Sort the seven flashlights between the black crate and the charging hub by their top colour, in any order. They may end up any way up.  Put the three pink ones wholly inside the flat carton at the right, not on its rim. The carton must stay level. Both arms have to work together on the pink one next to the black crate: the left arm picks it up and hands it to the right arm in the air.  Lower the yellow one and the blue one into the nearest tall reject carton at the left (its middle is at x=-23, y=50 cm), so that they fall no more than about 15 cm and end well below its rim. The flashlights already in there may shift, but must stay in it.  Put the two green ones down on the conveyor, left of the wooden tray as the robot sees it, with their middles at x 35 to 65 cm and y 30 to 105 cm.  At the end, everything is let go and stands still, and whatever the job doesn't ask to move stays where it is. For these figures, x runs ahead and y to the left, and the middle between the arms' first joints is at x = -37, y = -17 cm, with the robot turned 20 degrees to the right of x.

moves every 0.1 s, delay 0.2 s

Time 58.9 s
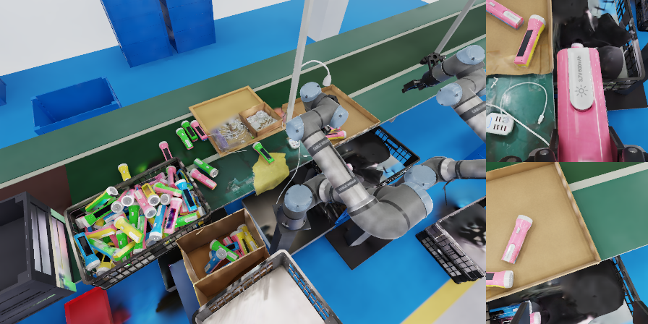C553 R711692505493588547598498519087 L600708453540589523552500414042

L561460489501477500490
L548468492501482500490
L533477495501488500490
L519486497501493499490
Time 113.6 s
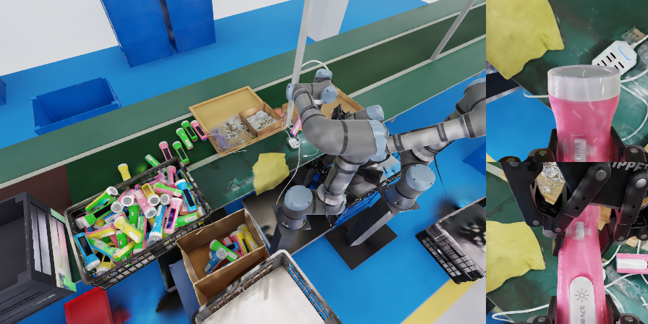C553 R604747485435571527539500592042 L590747490492598479536522590043

L501500500499500500519
L501501500499500500519
L499484504499500500517
L497467508
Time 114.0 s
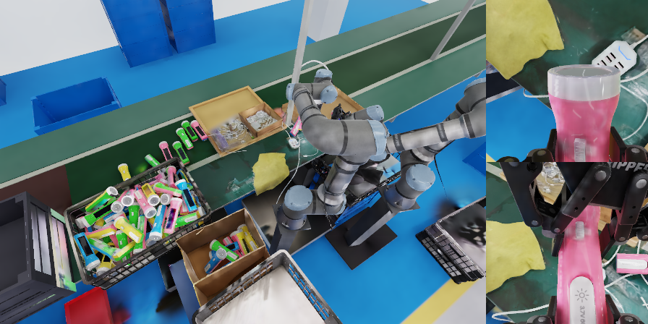C553 R604747485435571527539500592042 L591747490492598479536522590060

L489449500
L482437491
L475432477
L470429466
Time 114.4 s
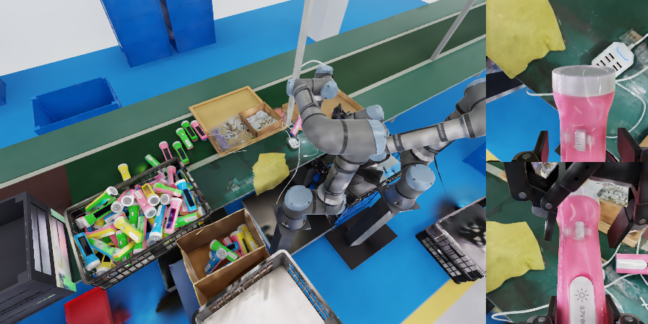C553 R604747485435571528539500592042 L589739491492597478536523590062

L468433461
L468437459
L476454469
L484470478
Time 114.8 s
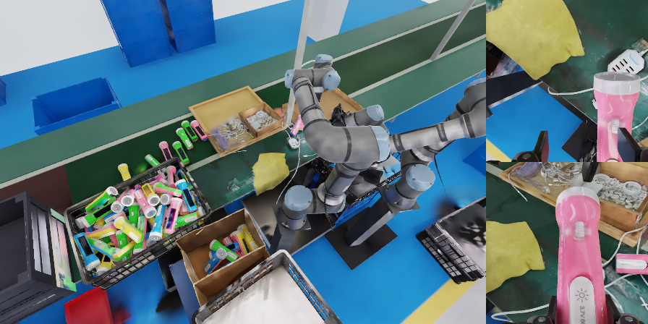C553 R604747485435571528539500592042 L582722483492597478536523590062

L491483488
L495491494
L497496497
L498498498
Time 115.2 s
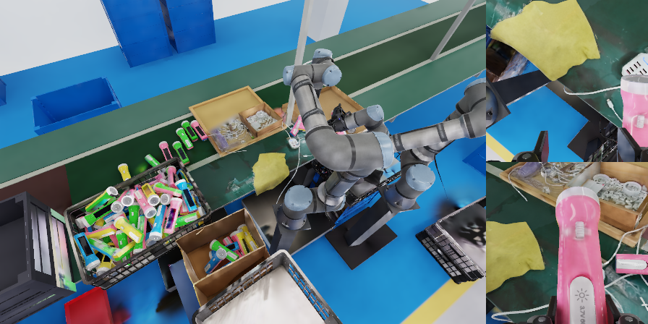C553 R604747485435571528539500592042 L579715478492597478536523590062

hold
hold
hold
hold
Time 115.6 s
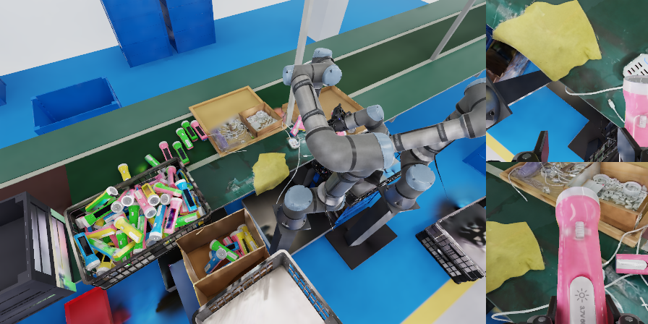C553 R604747485435571528539500592042 L578714478492597479536523590062

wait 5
R502504512500504500490
R508517546499515499490
R522536590499529499490
R543557632499543499490
R540551615500537500490
R558562626500542500490
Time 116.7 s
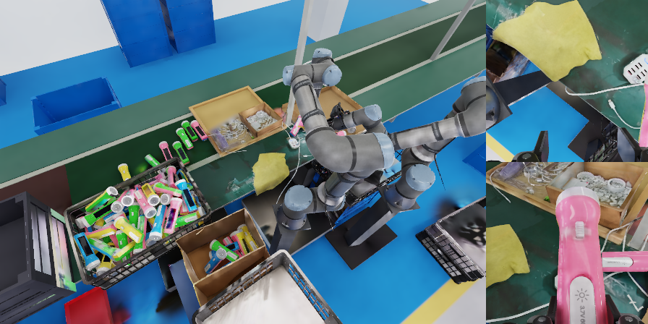C553 R607751498440571536552500585042 L578715478492597479536523590062

R547547591500531500490
R558551592500533500490
R554545576500528500490
R542534556500521500490
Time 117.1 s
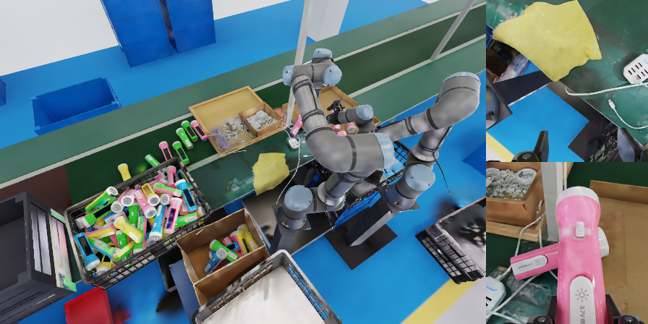C553 R618764526454571553576500565042 L578715478492597479536523590062

R529523536500513500490
R516513519500507500490
R509507509500504500490
R504504505
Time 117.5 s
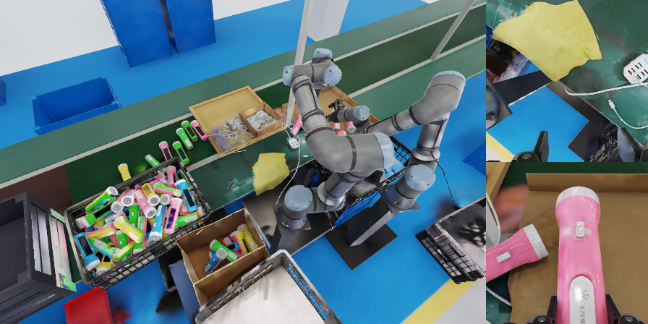C553 R628772539463571560586500552042 L578715478492597479536523590062

R503502502
R501501501
R501501500
hold
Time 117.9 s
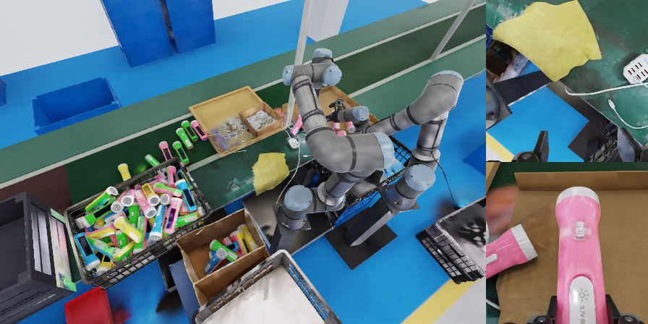C553 R629773540465571561587500550042 L578715478492597479536523590062

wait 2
R499504500
R499509500
R500514500
R500517499
R500519499
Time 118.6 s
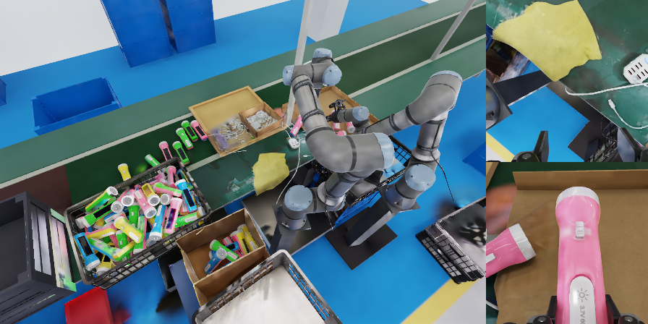C553 R629774540465571561587500550042 L578715478492597479536523590062

R500520499
R500520499
R500520499
R500520499
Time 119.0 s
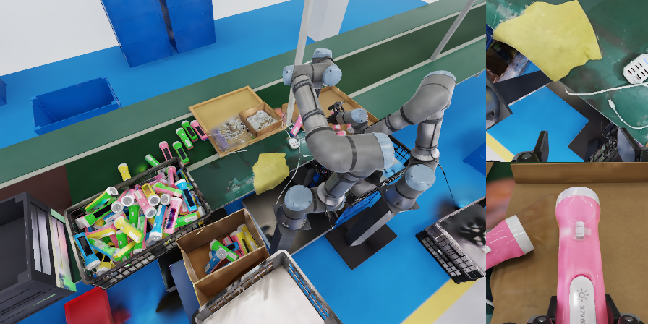C553 R629779540465571561587500550042 L578715478492597479536523590062

R500520500
R500520500
R500519500
R500518500
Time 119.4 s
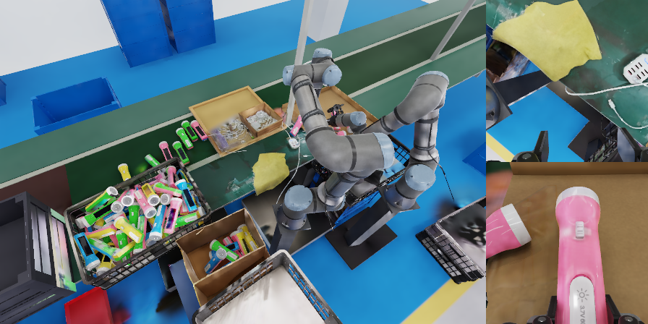C553 R629783540465571561587500550042 L578715478492597479536523590062

R500516500
R500511499500499500514
R499508499500499500514
R499504499500499500514
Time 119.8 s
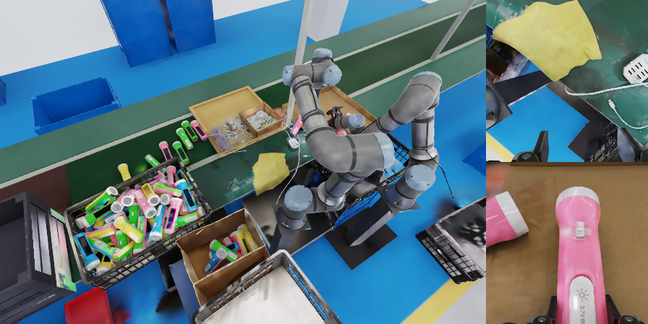C553 R629787540465571561587500550042 L578715478492597479536523590062

R500502500500500500514
R501484499500500500514
R502467497
R508451486
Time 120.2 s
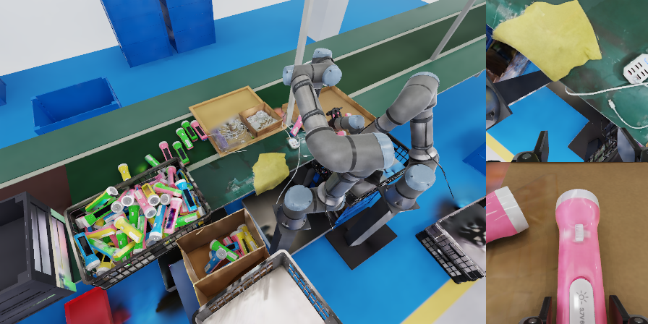C553 R629788540464571561586500550055 L578715478492597479536523590062

R514439475
R521436463
R526436454
R528440452
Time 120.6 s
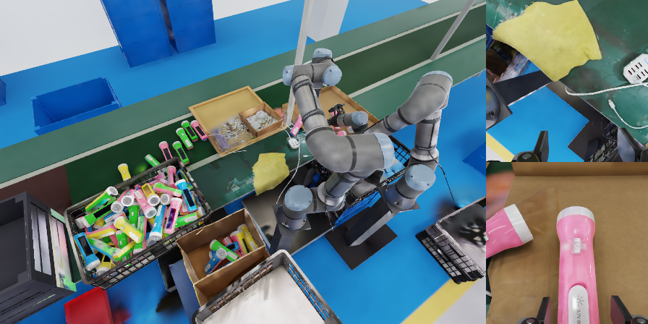C553 R632774535465571561587500550055 L578715478492597479536523590062

R528444451
R521460463
R515474475
R508486486
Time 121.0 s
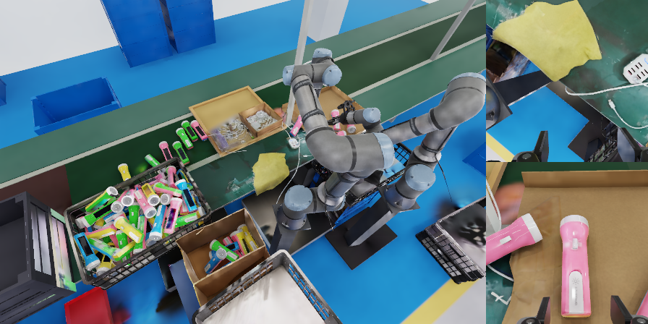C553 R638761524464571561587500550055 L578715478492597479536523590062

R504493493
R502496496
R501498498
hold
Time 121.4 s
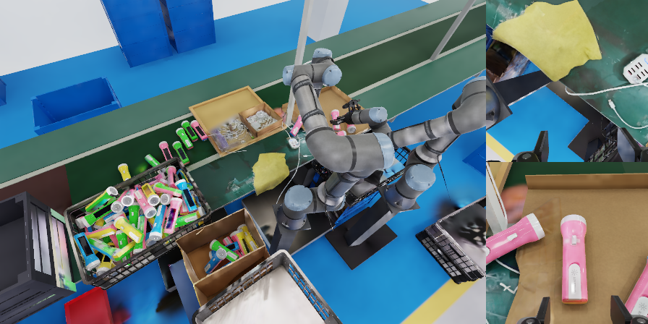C553 R640759522464571561587500550055 L578715478492597479536523590062

hold
hold
hold
hold
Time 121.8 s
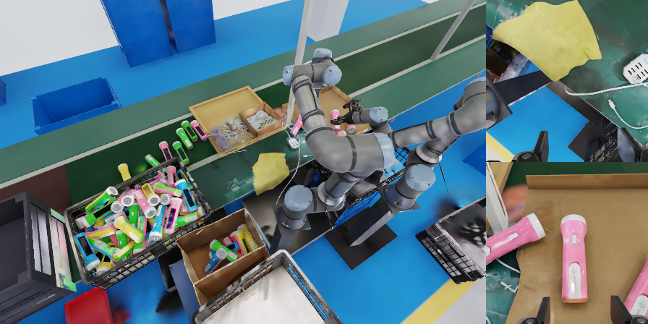C553 R640758521464571561586500550055 L578715478492597479536523590062

hold
hold
hold
hold
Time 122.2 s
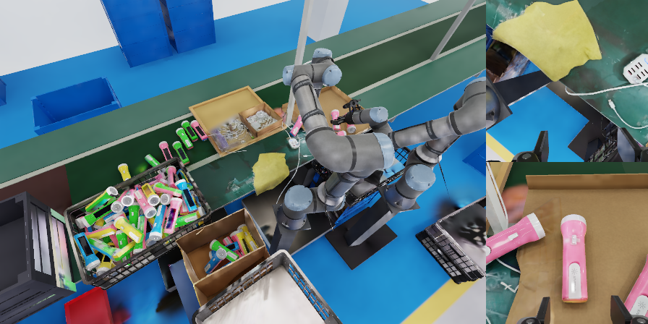C553 R640758521464571561586500550055 L578715478492597479536523590062

hold
hold
hold
hold
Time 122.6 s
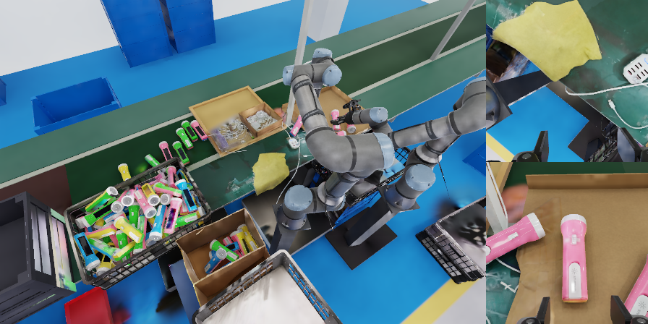C553 R640758521464571561586500550055 L578715478492597479536523590062

hold
hold
